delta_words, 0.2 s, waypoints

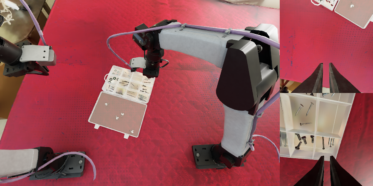R 59 497 310, -2 100 3, 14 -2 99, 10. L -326 361 236, 19 98 10, 19 7 -98, 10. Camera 562, 2 92 40, 100 -2 0

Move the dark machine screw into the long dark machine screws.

R right 3 down 9 near 7 tipnear 2 ccw 1 tipright 2 open 1 L left 2 down 3 away 5 tipaway 0 close 1
